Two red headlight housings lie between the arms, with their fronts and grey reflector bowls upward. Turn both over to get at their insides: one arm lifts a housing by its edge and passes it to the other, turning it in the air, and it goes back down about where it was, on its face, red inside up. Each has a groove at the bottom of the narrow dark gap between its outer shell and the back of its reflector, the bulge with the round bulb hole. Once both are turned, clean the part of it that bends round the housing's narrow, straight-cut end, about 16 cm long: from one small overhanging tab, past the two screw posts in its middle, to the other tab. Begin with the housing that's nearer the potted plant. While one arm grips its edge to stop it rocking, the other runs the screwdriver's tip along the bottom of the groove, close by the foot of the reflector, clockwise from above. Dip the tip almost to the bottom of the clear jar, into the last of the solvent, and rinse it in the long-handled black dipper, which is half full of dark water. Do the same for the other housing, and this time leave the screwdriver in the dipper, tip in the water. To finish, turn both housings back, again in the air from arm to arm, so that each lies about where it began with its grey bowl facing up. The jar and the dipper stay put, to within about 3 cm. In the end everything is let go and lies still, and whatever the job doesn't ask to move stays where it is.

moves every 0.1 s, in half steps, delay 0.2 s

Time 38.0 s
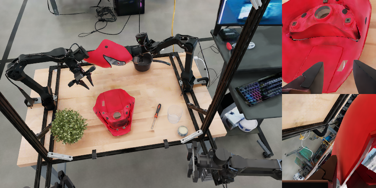C552 R467750526406534497474423441006 L430739452557571459420540456025

L499416553478478492500
L501416553478478492500
L501418553476476492500
L502420555476476492500
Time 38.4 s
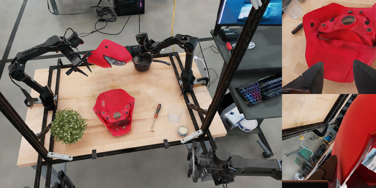C552 R467750526406534497474423441006 L430722463568561460430537439025

L504420556474476491500
L506420556474476491500
L506422558472476491500
L504422558472478491500
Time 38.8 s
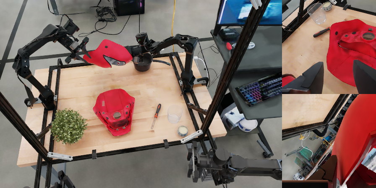C552 R467750526406534497474423441006 L431706474578550463444528422025

L501434551474482492500
L501444540479484494500
L502470522487490496500
L499488508
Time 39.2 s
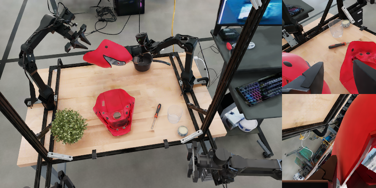C552 R467750526406534497474423441006 L432693484585540466457516411025

hold
hold
hold
hold
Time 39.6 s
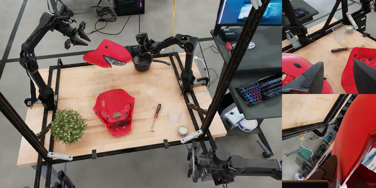C552 R467750526406534497474423441006 L432692485586538467459514410025

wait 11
L504510509494500503500
L513528536477494508500
L521556573456486514500
L525586605435480520500
L521612624417474525500
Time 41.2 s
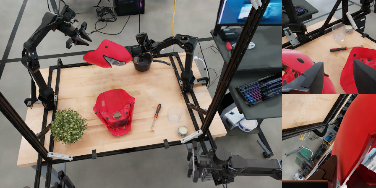C552 R467750526406534497474423441006 L434697492586538465463499407025

L510628634409470525500
L498642633403468526500
L484648623404468521500
L475642606410470518500
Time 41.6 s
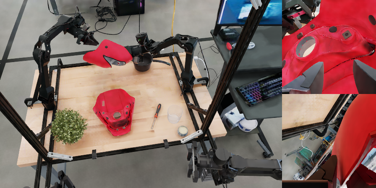C552 R467750526406534497474423441006 L436722518587530462486440421025

L473624584421474512500
L474598560441480509500
L482560534462488505500
L492524514484496503500
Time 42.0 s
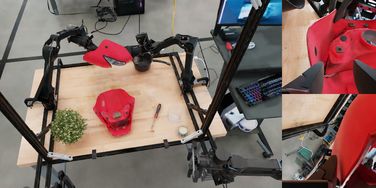C552 R467750526406534497474423441006 L431748535592519465506407464025

L499504504
hold
hold
hold
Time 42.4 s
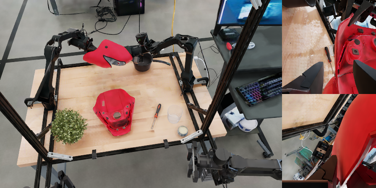C552 R467750526406534497474423441006 L430751537592518466508405470026

hold
L511502496
L523504490
L525504489
L521502492
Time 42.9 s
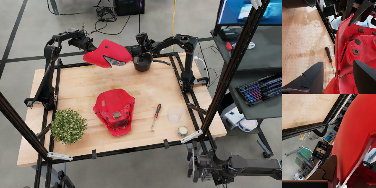C552 R467750526406534497474423441006 L432752536592518466508405470026

L519500492
L519502491500500500500
L519502492
L515502495
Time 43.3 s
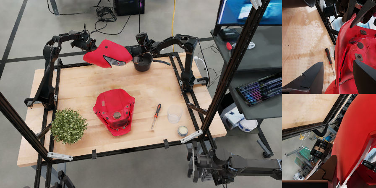C552 R467750526406534497474423441006 L436752534592519466508405470025

L513502496
L511504496
L511502496
L509502496
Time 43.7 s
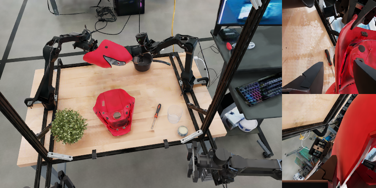C552 R467750526406534497474423441006 L439753533592518466508405470026

L508500497
L508502499
L509502496
L508502497
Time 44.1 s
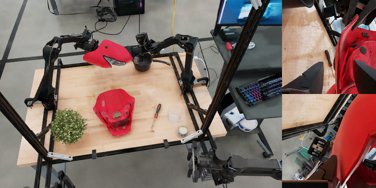C552 R467750526406534497474423441006 L441753532592518466508405469025

L508502497
L508502499
L510502498
L509502496
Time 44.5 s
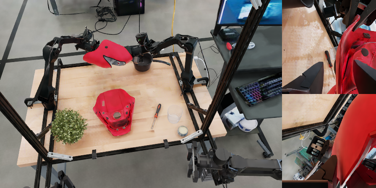C552 R467750526406534497474423441006 L443753532592518466508405469025

L508502497
L508502497
L504500499
hold
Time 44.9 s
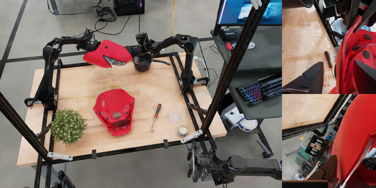C552 R467750526406534497474423441006 L444754531592518466508405470026

hold
hold
hold
hold
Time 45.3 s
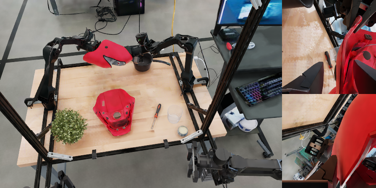C552 R467750526406534497474423441006 L445754531592518466508405470026

hold
L500500500502502500474
L500500500502502500474
L500500500500500500486
L500502500500500500495
L500502500500500500495
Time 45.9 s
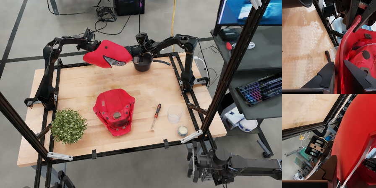C552 R467750526406534497474423441006 L445754531592519466508405469006

L500500500500500500495
hold
hold
hold
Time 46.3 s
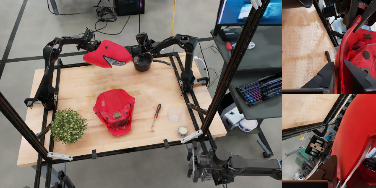C552 R467750526406534497474423441006 L445754531592519466508405469006

hold
R500504502500500498521
R500510500499500496521
R516502499500500498517
R533498500
R553490501
R563486499497502496500
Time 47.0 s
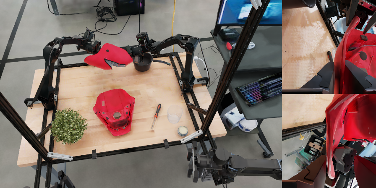C552 R470749526406533497474423441025 L445755531592520466509406468006

R560478493489514496500
R550472487481526497500
R538476485475532498500
R528480487473532499500
